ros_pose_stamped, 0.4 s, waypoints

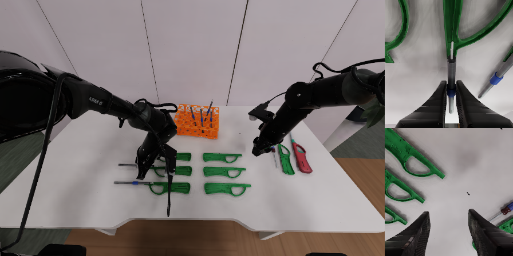R 321 -227 91, 9 9 -99, 68 -74 -1, 46. L 283 189 29, -2 49 -87, -100 -3 1, 9. Camera 22 2 479, 71 1 -70, 2 -100 1
right_pose: {position: {x: 0.3211, y: -0.2271, z: 0.0914}, orientation: {x: -0.930, y: -0.362, z: -0.058, w: 0.027}}
right_gripper: {position: 0.0459}
left_pose: {position: {x: 0.2833, y: 0.1890, z: 0.0288}, orientation: {x: -0.693, y: 0.675, z: 0.185, w: 0.175}}
left_gripper: {position: 0.0094}

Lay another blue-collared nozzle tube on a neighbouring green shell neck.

right_pose: {position: {x: 0.3213, y: -0.2269, z: 0.0913}, orientation: {x: -0.930, y: -0.362, z: -0.058, w: 0.027}}
right_gripper: {position: 0.0463}
left_pose: {position: {x: 0.2828, y: 0.1907, z: 0.0195}, orientation: {x: -0.691, y: 0.688, z: 0.161, w: 0.154}}
left_gripper: {position: 0.0002}
